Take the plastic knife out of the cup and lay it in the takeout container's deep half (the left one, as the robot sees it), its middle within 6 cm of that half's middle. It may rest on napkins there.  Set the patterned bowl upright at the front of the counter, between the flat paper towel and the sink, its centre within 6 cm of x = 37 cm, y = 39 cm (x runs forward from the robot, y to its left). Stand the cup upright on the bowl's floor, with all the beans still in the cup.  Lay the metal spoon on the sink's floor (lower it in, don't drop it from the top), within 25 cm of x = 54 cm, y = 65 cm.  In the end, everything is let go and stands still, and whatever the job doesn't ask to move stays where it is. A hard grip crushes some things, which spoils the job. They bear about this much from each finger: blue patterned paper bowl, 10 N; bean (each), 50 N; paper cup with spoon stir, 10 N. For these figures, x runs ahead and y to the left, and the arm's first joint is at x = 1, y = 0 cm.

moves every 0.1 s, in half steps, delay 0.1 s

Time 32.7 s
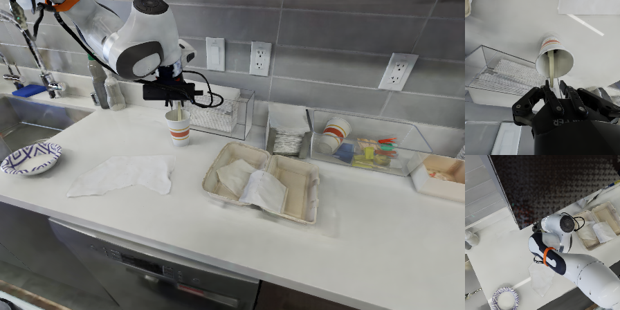C538 R457590434497587549400500495034e425479307

R506504511
R501500504
hold
R497496497
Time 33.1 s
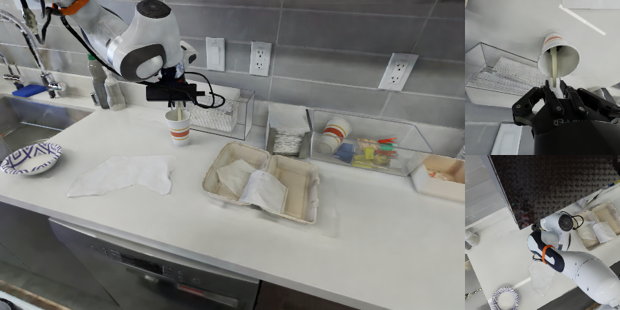C538 R458591436498587549400500495034e426480309

R497496497
R497496494
R497496494
R497496494
R497496494
R497496494
R497496494
R497498494500500500466
R497500494500500500466
R497502494500500500470
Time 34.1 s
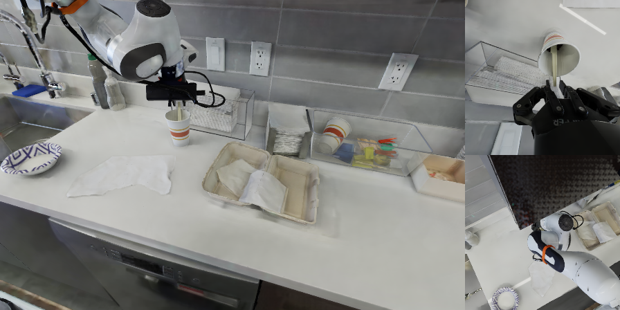C538 R458590436498587550400500495021e426480309

R497502494500498500480
R497502494500498500490
R499502496500500500494
R500502497500500500494
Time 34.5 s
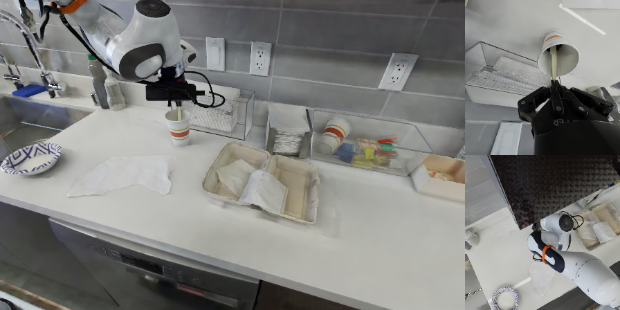C538 R458590436497587550400500494006e426480309

R501502499500500500494
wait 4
R501488504
R501476510
R501456518
R499440527
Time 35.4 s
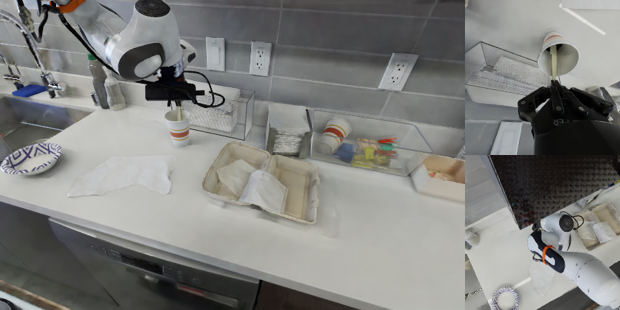C538 R458589436498586550400501494006e425480308

R497426537480500500494
R497420545462502499494
R503416554449502497495
R510418561445506496494
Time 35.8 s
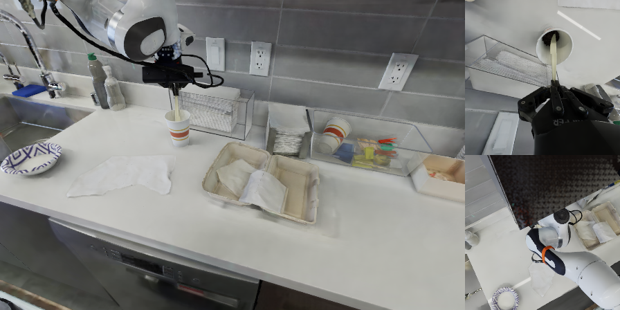C538 R455578439496592539400499492006e425480308

R518442558455506494494
R524470555465508493494
R528498545476506493494
R527510535482506493494
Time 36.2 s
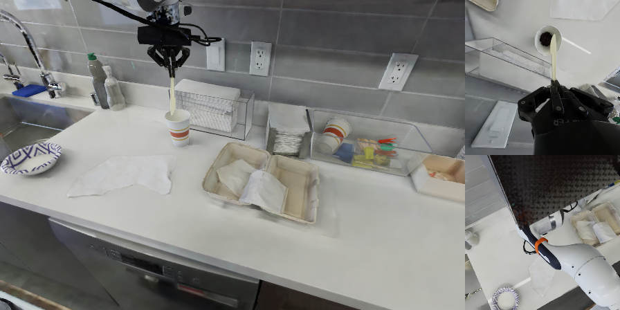C538 R454568444496597523400498491006e425483314

R525510526487506493494
R523506520489506491494
R520502514492506491494
R518500510493506493494
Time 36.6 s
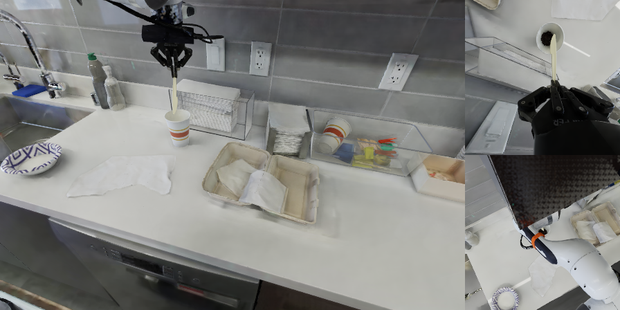C538 R455569446496598520400498491006e426486318

R517500509493506493494
R518502507493506493494
R516502510494506494494
R508500511497504497494
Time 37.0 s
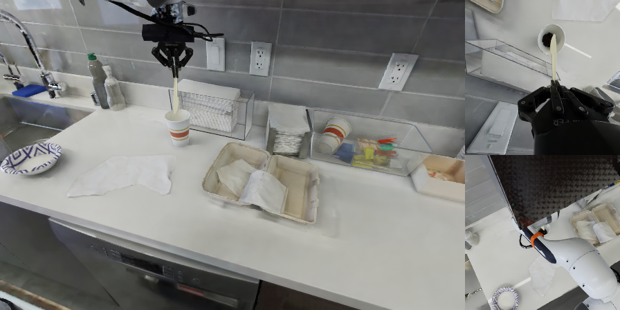C538 R456570446499599517400500494006e426487320

R506498508
R503496506
R503496500
R500496497
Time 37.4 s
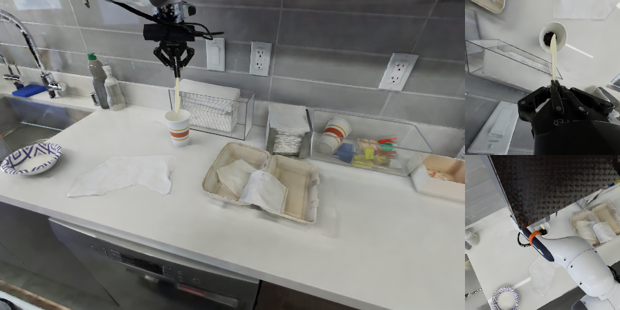C538 R457570448499599517400500494006e426488321

R499498496
R499500496
R499500496
R499500496
R499500496
R499500496
R499500496
R499500496
R509502486497502500494
R520504475
R551508444490508501494
R578512417484514501494
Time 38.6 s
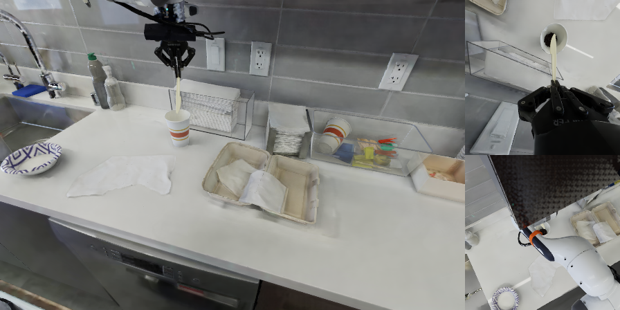C538 R459570446499599515400500496006e427488320

R603514388480518503495
R615516374477520503494
R619516367476520504494
R615518366476518504494
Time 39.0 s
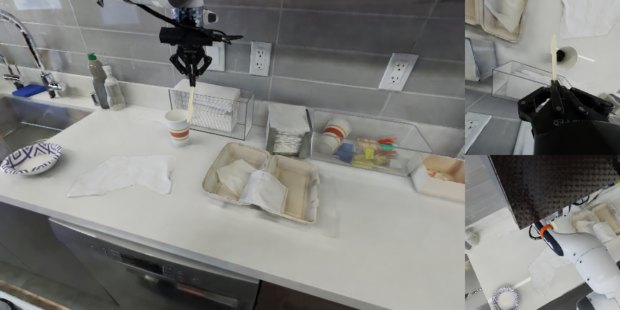C538 R479574427499600501400499508006e431487317

R612518369476518504494
R612518372476518504494
R612518372476516504494
R613520376476516504494
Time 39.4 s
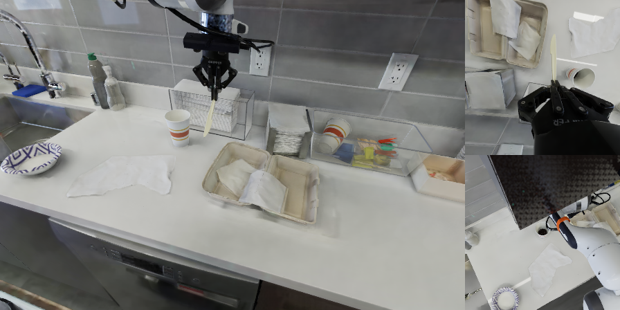C538 R495576409497599490402498519006e436487315

R612540383476516504494
R609560391476516504494
R581606428475516506494
R554642461475516506494
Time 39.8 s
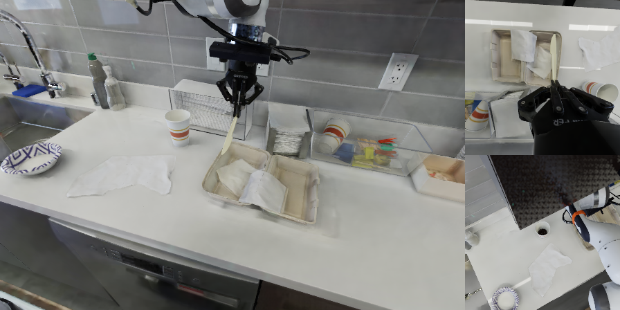C538 R511585389492597477405499531006e442490316

R528660492479512504494
R516664510484510501494
R516634521492506497494
R516604524
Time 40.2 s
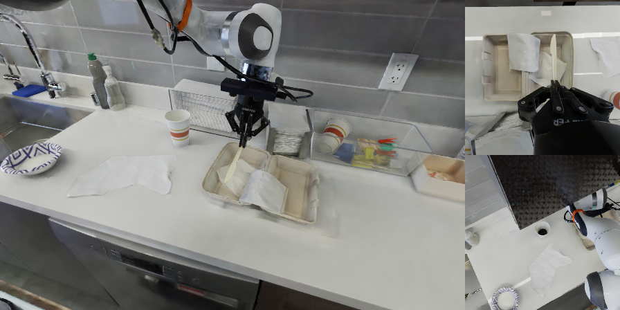C538 R512606386488594468406500535006e447497322

R514568525
R513546524
R511528523
R511520523
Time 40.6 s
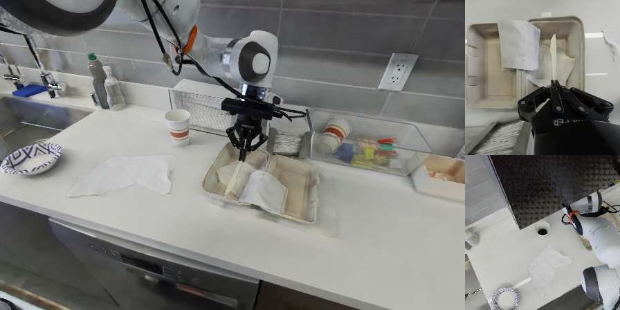C538 R513614386488594467406501535006e449502325

R510514521504502499514
R511512520504502499513
R511512520504502499513
R510512518
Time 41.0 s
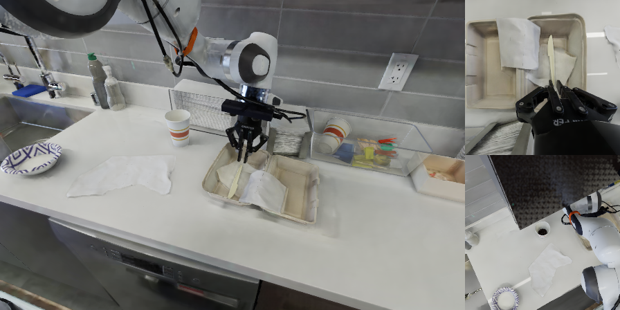C538 R513615387488594467406501535019e449502326

R510512518
R508512517
R506508511
R504506507
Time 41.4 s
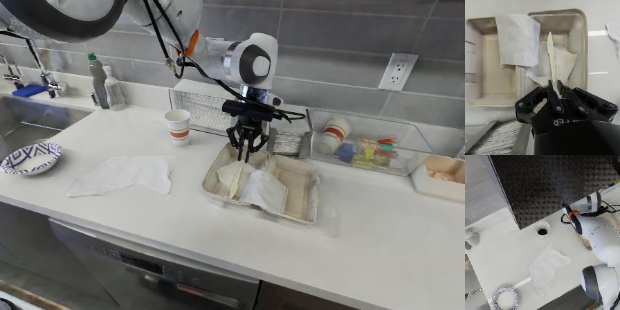C538 R514616389489594468407501536019e450504326

hold
hold
R497496500
R497498500
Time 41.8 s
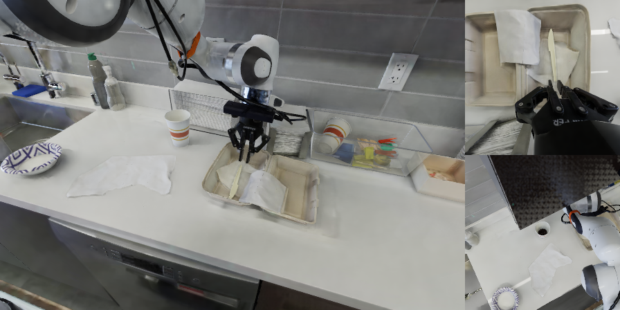C538 R515616389489594469407501536019e450504326

R496498499
R496498499
R496498499
R496498499
R496498499
R497498497
R497498497
R497498497
R497498497
R497498497
R497498497
R497498497
R497482497
R497464497
R497436497499514507500
R494412494494528514500
R496404496493550524540
R503406500490564530540
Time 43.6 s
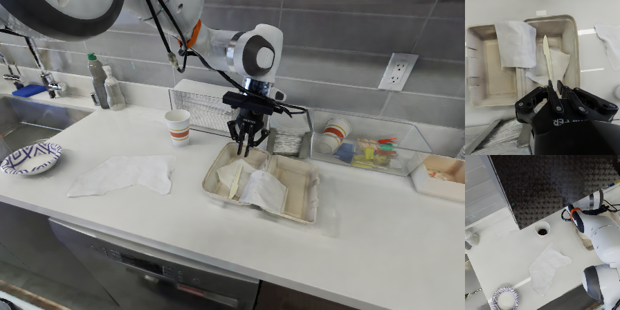C538 R512606389480593470412496547022e451503324

R497420506489574534540
R490436516489578537540
R474460528487578538540
R458476537486578537537
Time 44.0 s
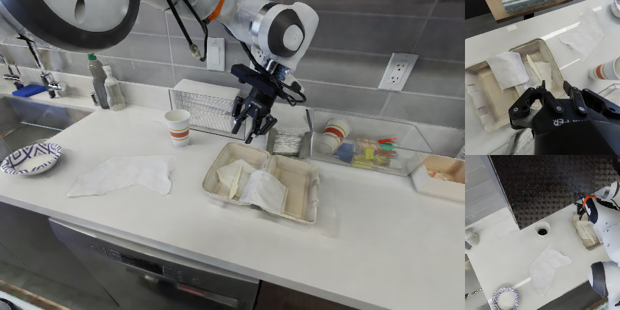C538 R509593389453586481439484578061e457505322

R445488541484578538527
R438494539484578538518
R431496535486578540508
R426498528486578540500
